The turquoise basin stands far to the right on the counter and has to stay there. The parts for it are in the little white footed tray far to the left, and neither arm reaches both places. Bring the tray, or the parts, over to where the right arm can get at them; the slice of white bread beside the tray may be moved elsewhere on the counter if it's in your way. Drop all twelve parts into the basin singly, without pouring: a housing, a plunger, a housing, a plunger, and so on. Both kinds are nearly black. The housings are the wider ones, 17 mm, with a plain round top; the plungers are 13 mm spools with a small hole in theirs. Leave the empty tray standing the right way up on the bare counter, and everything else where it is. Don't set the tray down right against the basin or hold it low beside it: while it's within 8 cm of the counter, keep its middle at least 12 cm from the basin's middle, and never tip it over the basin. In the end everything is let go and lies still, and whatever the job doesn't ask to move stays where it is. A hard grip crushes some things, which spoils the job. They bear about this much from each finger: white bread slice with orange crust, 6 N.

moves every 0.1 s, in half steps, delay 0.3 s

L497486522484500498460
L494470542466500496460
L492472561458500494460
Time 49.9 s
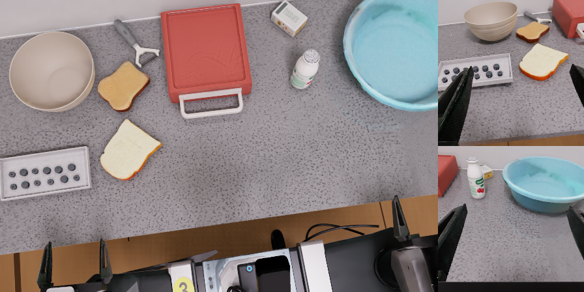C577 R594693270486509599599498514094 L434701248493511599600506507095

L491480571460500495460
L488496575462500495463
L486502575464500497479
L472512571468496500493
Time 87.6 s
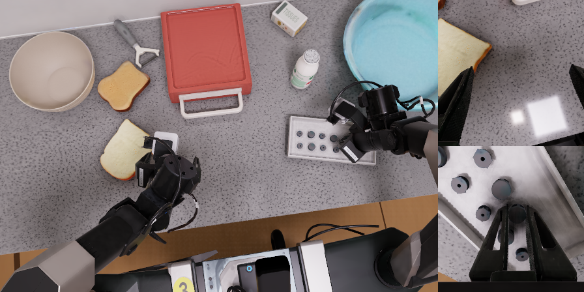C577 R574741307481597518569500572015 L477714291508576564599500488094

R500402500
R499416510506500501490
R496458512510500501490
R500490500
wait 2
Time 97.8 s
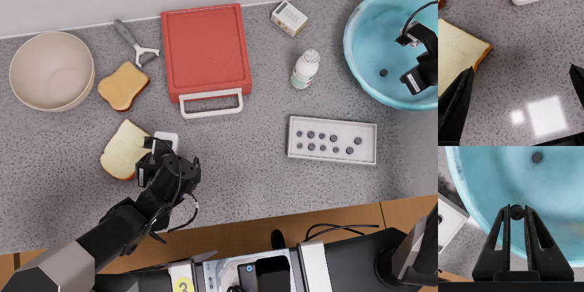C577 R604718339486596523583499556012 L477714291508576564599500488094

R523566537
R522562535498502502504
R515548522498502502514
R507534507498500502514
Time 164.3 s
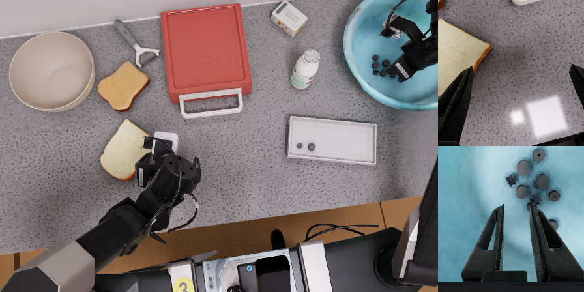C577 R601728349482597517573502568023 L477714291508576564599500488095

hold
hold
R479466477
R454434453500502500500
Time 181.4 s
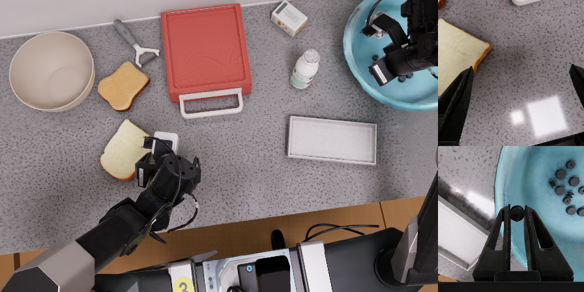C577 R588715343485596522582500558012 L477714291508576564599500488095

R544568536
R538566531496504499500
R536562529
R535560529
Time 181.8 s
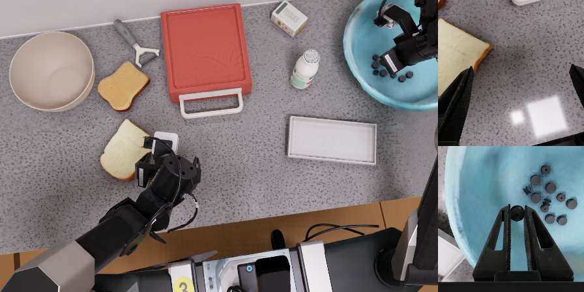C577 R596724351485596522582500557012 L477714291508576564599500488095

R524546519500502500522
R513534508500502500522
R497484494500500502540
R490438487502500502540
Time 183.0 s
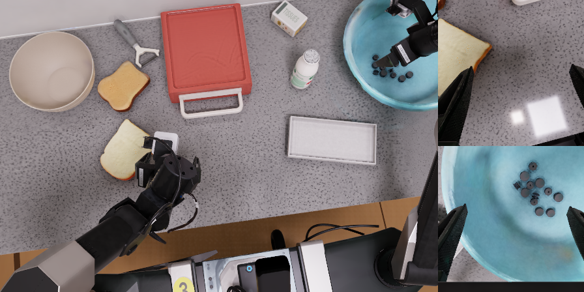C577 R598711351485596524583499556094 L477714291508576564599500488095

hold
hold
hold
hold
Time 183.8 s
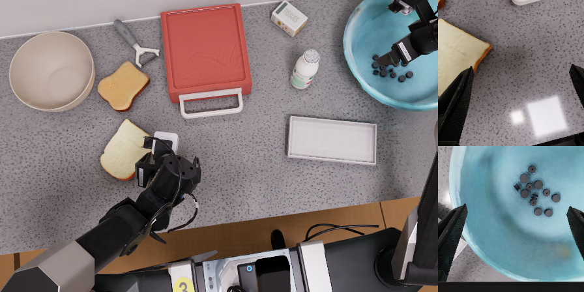C577 R597711351484596524583500556094 L477714291508576564599500488095

hold
hold
hold
hold
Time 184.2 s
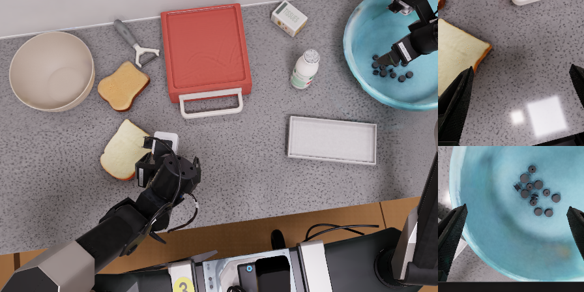C577 R597711351484596524583500556094 L477714291508576564599500488095

hold
hold
hold
hold
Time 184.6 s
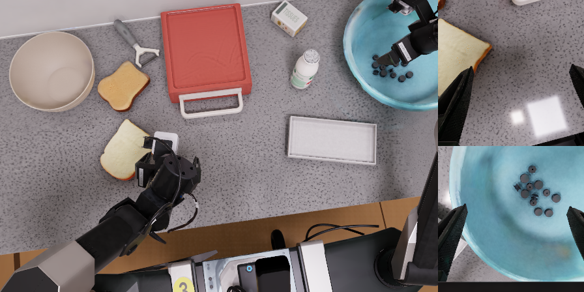C577 R597711351484596524583500556094 L477714291508576564599500488095

done
